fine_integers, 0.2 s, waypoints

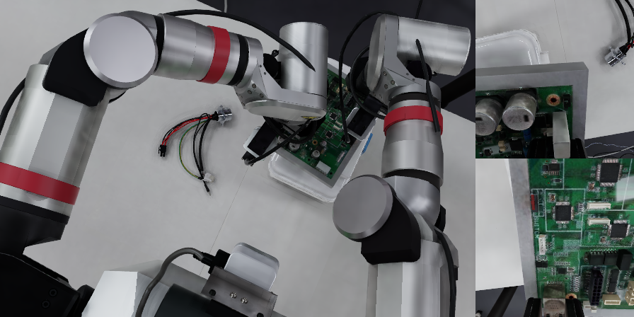R 484 -97 194, -4 -1 -100, 18 98 -2, 16. L 392 32 201, 0 1 -100, 21 98 1, 13. Camera 146 16 1166, 14 6 -99, 41 -91 0
48394,-9742,19377,-2744,-30878,230,1573,39153,3187,20137,3321,31212,200,1315

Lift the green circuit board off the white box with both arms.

45619,-9745,20253,-4702,-31670,-73,0,38267,4077,20351,4435,31159,201,0
